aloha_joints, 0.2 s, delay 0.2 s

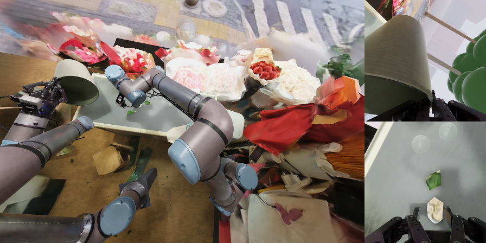R joints 122 -43 65 -112 -92 -66, 587 212 37, 1 -2 -100, -99 -15 0, 53. L joints 111 -56 113 -239 -133 61, 621 487 297, 92 -38 2, 17 45 88, 6. Camera 205 46 773, 24 -16 -96, -22 -97 11
[1.934, -0.971, 1.965, -4.163, -2.317, 1.059, 0.07, 2.134, -0.747, 1.139, -1.953, -1.599, -1.145, 0.60]

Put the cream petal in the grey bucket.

[1.934, -0.971, 1.965, -4.163, -2.317, 1.059, 0.00, 2.132, -0.732, 1.149, -1.977, -1.579, -1.139, 0.60]
